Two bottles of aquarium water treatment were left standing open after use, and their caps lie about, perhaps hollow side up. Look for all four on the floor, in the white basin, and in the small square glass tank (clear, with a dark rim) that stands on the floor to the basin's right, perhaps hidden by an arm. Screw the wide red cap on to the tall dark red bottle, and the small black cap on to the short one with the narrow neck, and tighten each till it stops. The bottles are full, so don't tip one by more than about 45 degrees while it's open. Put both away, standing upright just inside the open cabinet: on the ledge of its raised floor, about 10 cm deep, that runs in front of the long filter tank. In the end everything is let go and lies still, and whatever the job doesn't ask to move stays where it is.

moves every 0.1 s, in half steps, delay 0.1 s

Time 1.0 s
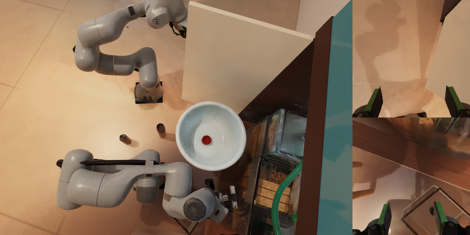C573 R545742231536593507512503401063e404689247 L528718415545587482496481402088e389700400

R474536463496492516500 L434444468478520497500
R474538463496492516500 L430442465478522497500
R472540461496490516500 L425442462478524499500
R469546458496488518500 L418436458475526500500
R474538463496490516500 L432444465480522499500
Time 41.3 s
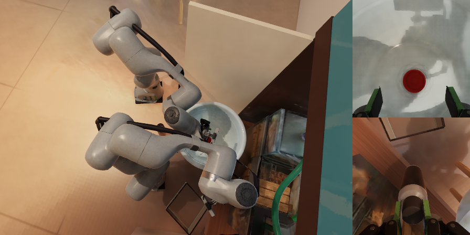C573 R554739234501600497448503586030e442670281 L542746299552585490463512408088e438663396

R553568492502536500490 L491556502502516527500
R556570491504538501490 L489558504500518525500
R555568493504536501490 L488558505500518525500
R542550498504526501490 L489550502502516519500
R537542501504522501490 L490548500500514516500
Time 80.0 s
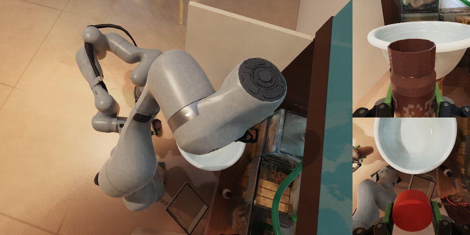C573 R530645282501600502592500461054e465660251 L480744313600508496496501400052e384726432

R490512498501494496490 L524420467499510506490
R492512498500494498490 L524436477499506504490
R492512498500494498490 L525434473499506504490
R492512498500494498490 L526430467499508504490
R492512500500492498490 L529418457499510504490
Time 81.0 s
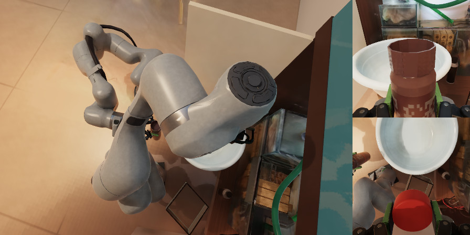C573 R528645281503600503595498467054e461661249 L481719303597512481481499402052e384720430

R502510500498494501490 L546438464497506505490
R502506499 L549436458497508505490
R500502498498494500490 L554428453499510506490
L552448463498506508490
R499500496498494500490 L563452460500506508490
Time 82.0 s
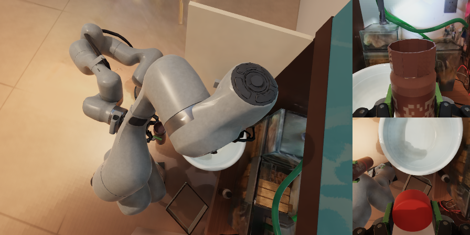C573 R528647282501600503597500475054e460661248 L489692292594509467467497406052e384713420

R500502498498494501490 L605460455501510506490
L595472463500508508490
R499500498498494501490 L603474465500508508490
R499500498498494501490 L609474464500508508490
R499500496498492501490 L619468465501510506490
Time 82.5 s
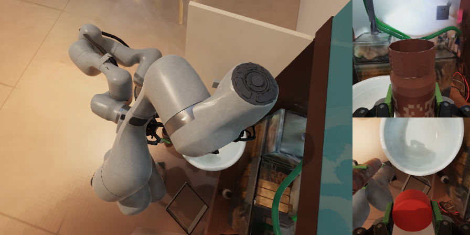C573 R528647282501600503598500479054e460661248 L498684287592506460460498408052e386706412

L605478472498506508490
R500500498 L612478471498506508490
R500500498498494501490 L616478470498508508490
R500500498498494501490 L620474471499510506490
L612480477498508508490
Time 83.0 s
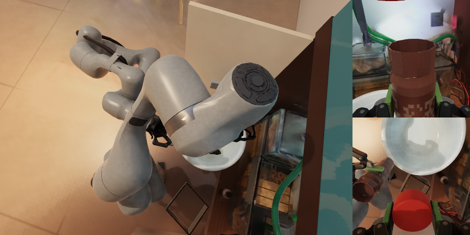C573 R527647282500600502598500482054e461661248 L510677283589503454454501411052e389699403

R504500501498496500490 L609484483498508510490
R504500501 L600486485498506510490
R503500503500496500490 L593488487496506509490
L589490490496506509490
L584492491496504509490
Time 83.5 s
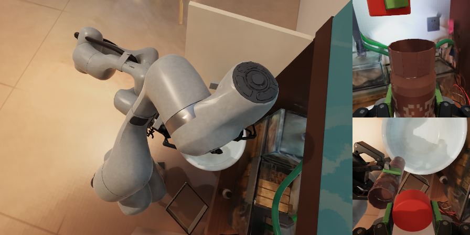C573 R528648281500600501599500485054e461661248 L519673280586502449449504414052e393693395

R500498500500496500490 L581494495495504511490
L577496496495502511490
L575496497493502511490
L574496499493502511490
L576496500493502511490
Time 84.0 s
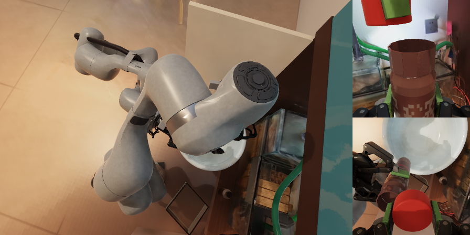C573 R528648282500600501599501486054e461661248 L523671279585501447447505415052e396690391

L571498503493502511490
L567500504495500511490
L563504505495500511490
L558504506493500513490
L558504506493500513490
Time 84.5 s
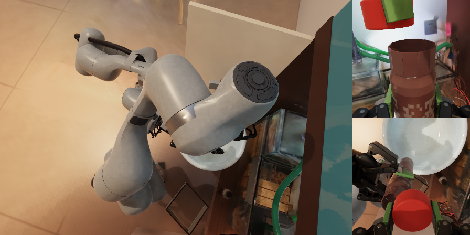C573 R528648281500600501599500487054e461661248 L525670278584501446446506416052e398689390

L558504506493498513490
L554506505493498513490
L543510500495500511490
L526510496496502509490
L509510496497502505490
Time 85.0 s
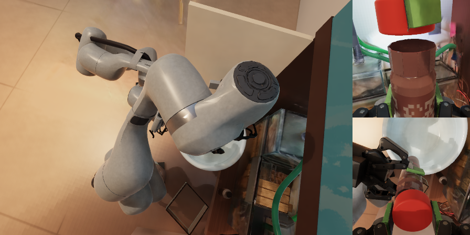C573 R528648281500600501599501487054e461661248 L532670279585503447447502415052e401685388

L497506497
L492502500
L489500502
L491500504
L491502504
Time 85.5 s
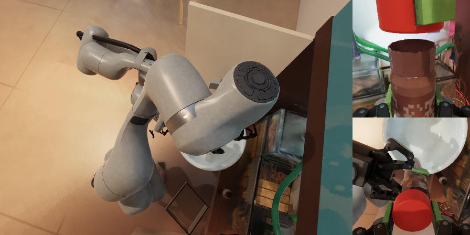C573 R528648281500600501599501487054e461661248 L534671278584504445445500416052e404683388

L493502504
L493502504
L494500507
L498502508
L500504508
L504506509
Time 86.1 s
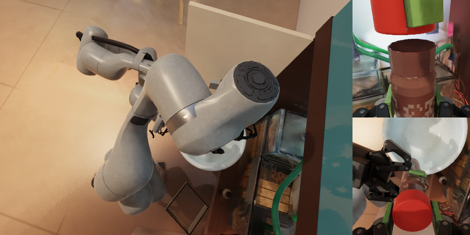C573 R528648281500600501599501487054e461661248 L532670278584503445445500416052e403684388

L504506507
L505502505
L503500503
hold
hold
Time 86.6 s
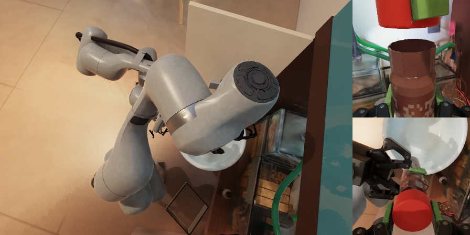C573 R528648281500600501599501487054e461661248 L533671279584504446446500416052e402685388

hold
R500510498501498502490
R501520496
R500528498
R498536500
R498542501
R494544501
R490546500
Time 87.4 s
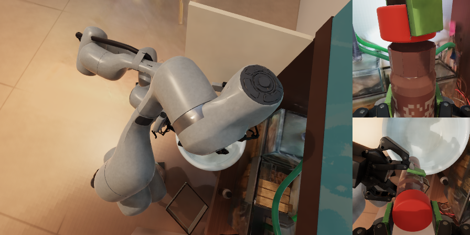C573 R529651281497600501599503487054e460661247 L533671279584504446446500416052e402685388

R488546499
R490544500 L497492495
R492540498 L497490495
R494536499 L497492497
R496532499 L499496498
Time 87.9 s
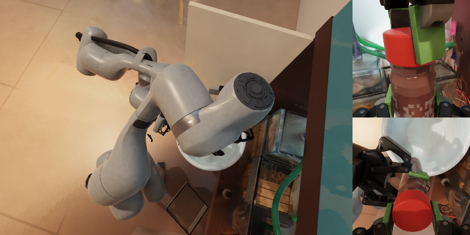C573 R528656281497600501599503488054e454661244 L533671279584504446446500416052e402685388

R498532500
R498532500
R496530499
R496530499500526500490 L499498498
R496528499500550500490 L499496498
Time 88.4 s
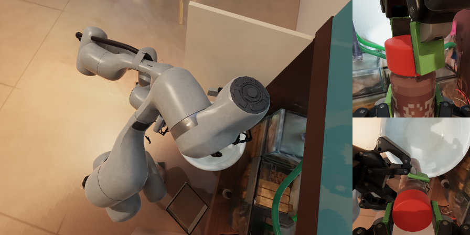C573 R528658281498600501599502487054e452662243 L533672279584504447446500416052e402685388

R496526501500570502490 L499494498
R496522501500578500490 L499494498
R495522503502582500490 L500494500
R495522503502584500490 L500494500
R497522503503586503490 L500494500
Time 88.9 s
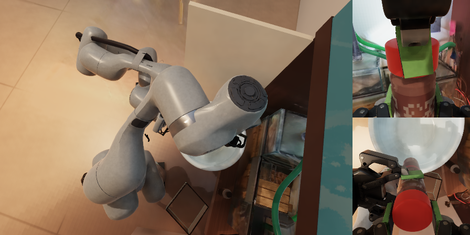C573 R528659281499600500586501449054e450662245 L533672279584504446446500416052e402685388

R497522503503586503490 L500494500
R497524503503586503490 L502496500
R497524503503586503490 L502496500
R497524503503586503490 L502496500
R497524503503586503490 L502496500
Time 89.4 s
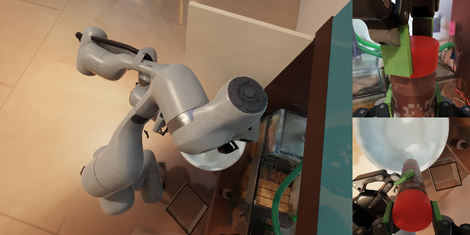C573 R528659281500600500549501413054e448662248 L533671279584504446446500416052e402685388

R497524503501586504490 L502496500
R497524503501586504490 L502496500
R497524503501586504490
R495524503503588505490
R495524503503588505490
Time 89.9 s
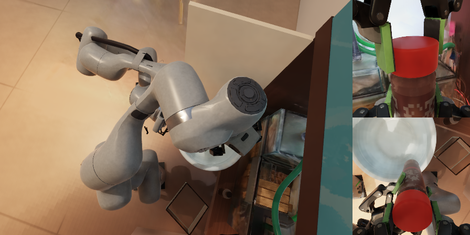C573 R528658281500600500499500400053e447663252 L533671279584504446446500416052e402685388

R495524503503588505490
R495524505503588505490
R495524505503590505490
R500500500500500500490
R500500500500500500490 L503500503
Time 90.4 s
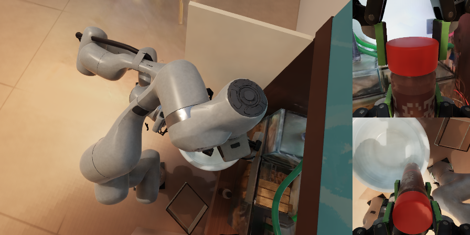C573 R529658280501600500455501411053e446663256 L532671278584503446445500416052e402685388

R500500502500494500490 L503502503
L503504503
R500508500 L504508501
R500510500 L504510501
R500510500 L504510501
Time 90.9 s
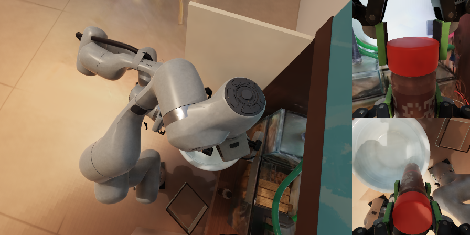C573 R529657280502600500456501410053e446663256 L532670278584503446446500416052e402685388

R500496500 L504510501
R500484500 L504510501
R500484500 L502510500
R500486500 L502512500
R500490498500512502490 L502516500
R499492498500524502490 L502518500
R499496498500536500490 L500518500
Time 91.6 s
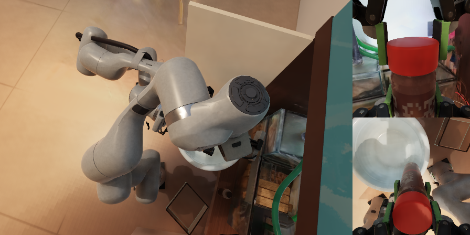C573 R529656280501600500456501410053e448663256 L533669279584502446446500416052e402685387

R498502500500546500490 L500518500
R500500500500500500490 L500518500
R500500500500500500490 L500518500
L500516500
L500516500
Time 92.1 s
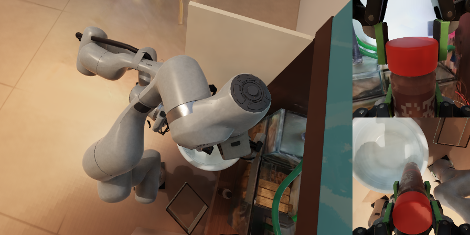C573 R529656280500600499450499413053e449662257 L533669279584502446446500416052e402685387

L500514500
R499496498 L498514500
R497496497 L498514500
R497496497 L498514500
R497496497 L498514500501500502536
R497496497 L498514500501500502536
R497496497 L498514500501500502536
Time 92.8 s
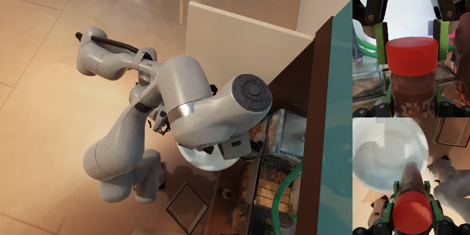C573 R529657280500600499450499413053e449662257 L533669279584503447447500415056e402685387

L497508497501502502528
L490494491500502500515
R501504504 L486486489
R502504507 L488486489
R503504505 L494486492
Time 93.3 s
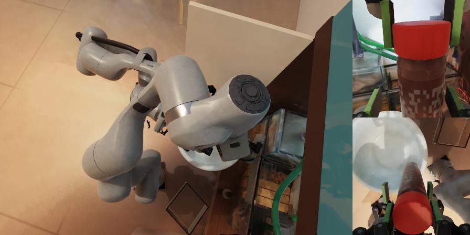C573 R529656279501600499450500414053e449663257 L533673279585505447447500415088e402685388

R503504505 L499486496
R503504505 L502490499
R503504505 L502494499
R503504505 L504496501
R503504505 L504498501
